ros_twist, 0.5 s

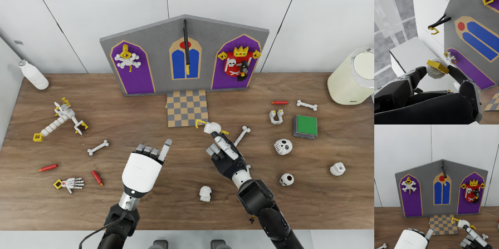R 440 -82 154, 53 64 56, 76 -7 -65, 35, tips -9 128 179, -7 183 173, -12 129 110, -34 125 105, -51 127 109. L 382 71 146, 67 -35 -66, 41 -57 72, 58, tips 57 115 171, 52 195 164, 41 131 105, 62 128 97, 78 128 96. Camera 149 0 849, 41 0 -91, -1 -100 0

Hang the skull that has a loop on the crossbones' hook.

right_twist: {linear: {x: -0.022, y: 0.122, z: -0.049}, angular: {x: 0.32, y: 0.28, z: 0.15}}
right_gripper: {position: 0.000}
right_thumb: {thumb_x: 0.000, thumb_y: 0.000, thumb_z: 0.000}
right_index: {index_x: 0.000, index_y: 0.000, index_z: 0.000}
right_middle: {middle_x: 0.000, middle_y: 0.000, middle_z: 0.000}
right_ring: {ring_x: 0.000, ring_y: 0.000, ring_z: 0.000}
right_little: {little_x: 0.000, little_y: 0.000, little_z: 0.000}
left_twist: {linear: {x: 0.000, y: 0.000, z: 0.000}, angular: {x: 0.00, y: 0.00, z: 0.00}}
left_gripper: {position: 0.056}
left_thumb: {thumb_x: 0.000, thumb_y: 0.000, thumb_z: 0.000}
left_index: {index_x: 0.000, index_y: 0.000, index_z: 0.000}
left_middle: {middle_x: 0.000, middle_y: 0.000, middle_z: 0.000}
left_ring: {ring_x: 0.000, ring_y: 0.000, ring_z: 0.000}
left_little: {little_x: 0.000, little_y: 0.000, little_z: 0.000}
